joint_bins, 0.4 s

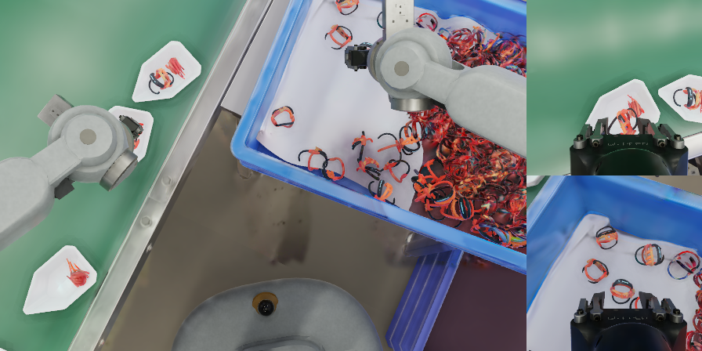R joints -1 41 -61 94 125 -24 56, 554 -252 49, 40 -5 -91, -12 -99 0, 53. L joints 4 -39 60 -104 -150 -13 -69, 466 195 46, 25 4 -97, 65 -75 13, 44. Camera 205 -6 1055, 16 -3 -99, -16 -99 0

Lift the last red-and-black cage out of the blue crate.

129 131 122 121 126 130 122 134 132 126 129 132 130 128 132 0
